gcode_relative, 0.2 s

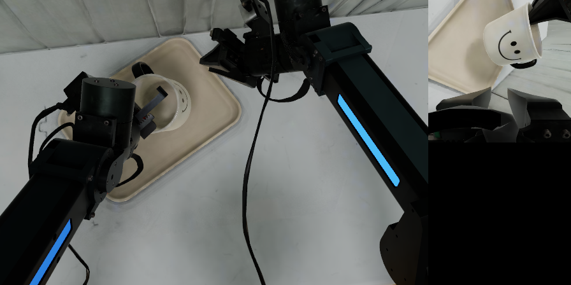R 570 -18 130, 25 75 -61, 13 59 79, 26. L 493 115 114, 52 -8 -85, -47 80 -37, 5. Camera 260 9 759, 27 -3 -96, -11 -99 0

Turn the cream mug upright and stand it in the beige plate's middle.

T1 G91 G1 X3.4 Y0.0 Z-7.4 A-3.3 B-4.8 C1.9 S26.7
T2 G91 G1 X8.8 Y5.0 Z-4.2 A4.1 B5.4 C3.5 S0.0
